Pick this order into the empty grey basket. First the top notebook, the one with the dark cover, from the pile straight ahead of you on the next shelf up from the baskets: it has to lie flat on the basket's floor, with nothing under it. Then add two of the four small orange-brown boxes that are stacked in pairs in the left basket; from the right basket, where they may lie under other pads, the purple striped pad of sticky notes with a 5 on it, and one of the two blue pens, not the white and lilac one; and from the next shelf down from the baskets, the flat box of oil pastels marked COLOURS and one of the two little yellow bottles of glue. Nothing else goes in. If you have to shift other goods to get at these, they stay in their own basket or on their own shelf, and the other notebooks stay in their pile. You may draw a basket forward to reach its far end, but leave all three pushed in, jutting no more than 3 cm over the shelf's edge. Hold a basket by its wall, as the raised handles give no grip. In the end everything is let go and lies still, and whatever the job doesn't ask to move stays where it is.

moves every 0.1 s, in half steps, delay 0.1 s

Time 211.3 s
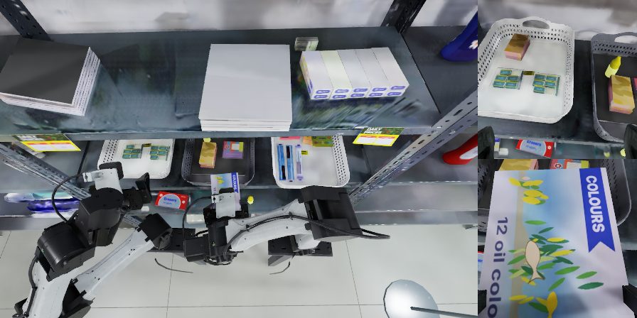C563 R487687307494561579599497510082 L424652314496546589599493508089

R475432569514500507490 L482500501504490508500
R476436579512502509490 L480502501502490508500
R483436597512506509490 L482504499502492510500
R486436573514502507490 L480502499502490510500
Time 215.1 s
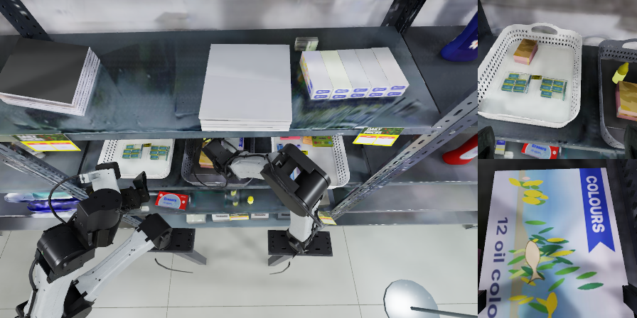C563 R489709362503574567600500496082 L422651314491544590599494512089

R503494518508504498490 L498508500
R503494518506504498490 L498508500
R503494516506504498490 L498508500
R503492516506504498490 L498508500
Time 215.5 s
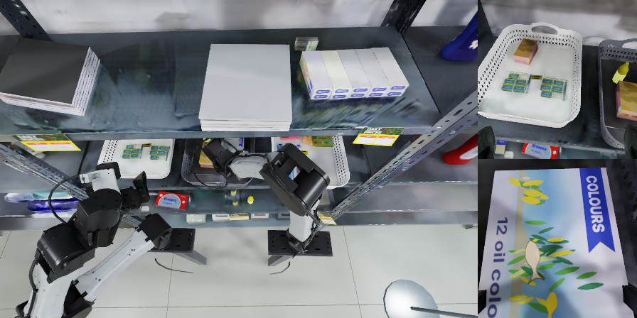C563 R490709363503574568600500495082 L422651314491544589599494512089

R503492516506504498490 L498508500
R503492516506504498490 L498508500
R503492516506504498490 L498508500
R503492516506504498490 L498506500
R503492516506504498490 L498504500
R503492512506502498490 L498504500
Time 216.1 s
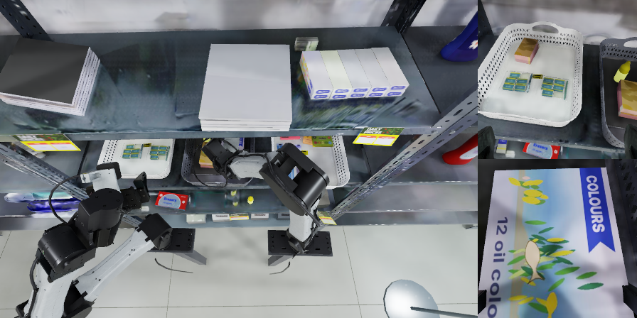C563 R490709363504573568600500495082 L422652314491544589599495513089

R502492510
R500492506
R500492504
R500492504
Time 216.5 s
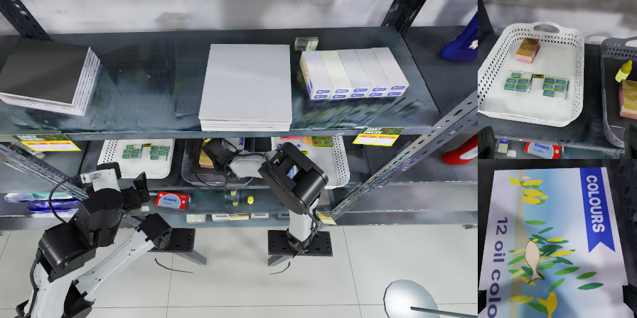C563 R490709364505573568600500494082 L421652314490544589599496513089

R500492504
R500492504
R500492504
R500492504504500500517
R500492504504502500517
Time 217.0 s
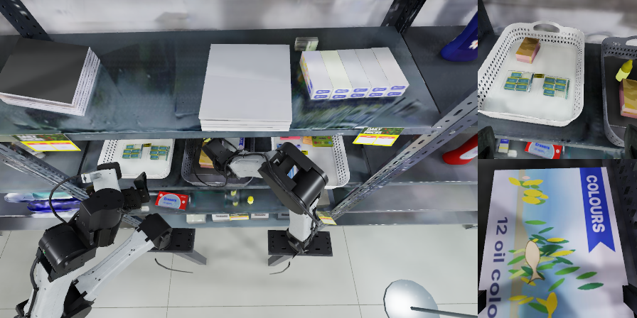C563 R490709364505573568600499494083 L421652314490545589599496513089

R500492504502502500514
R496492502
R494490502
R494490502
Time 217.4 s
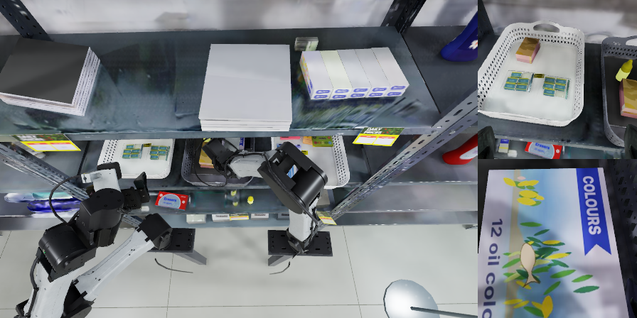C563 R491709365506573569600498493097 L421652314490545589599496513089

R494488502
R494488502
R494466492
R493444484504500502500
R487416479508500506500
R481392479514500509500
R480374469527500511493
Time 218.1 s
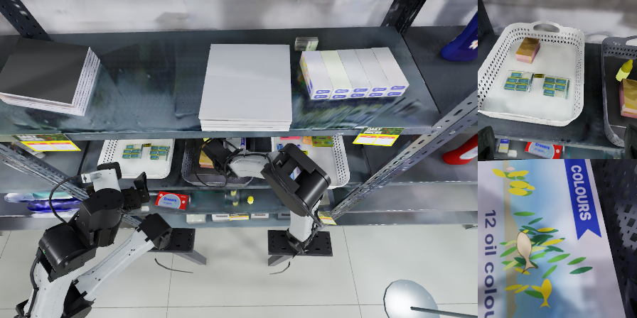C563 R493707361510575566599492494097 L421652314490545589599496513089

R488372459535498510493
R520394459532500506473
R558424461528502503476
R578446464522504499489
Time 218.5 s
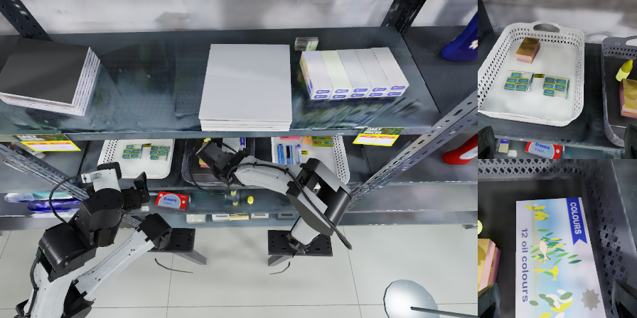C563 R493691356506565575600496495073 L421652314490545589599496513089

R555462475516500499500
R553464487512500501481
R568472491508500502481
R584474490508500502491
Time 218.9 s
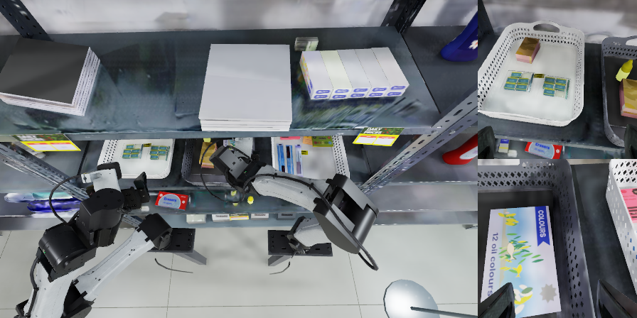C563 R502687352508560579600495494058 L421652314490545589599496513089

R556476491506496504500
R552486491502494502481
R558494491500492502481
R574496490500492502492
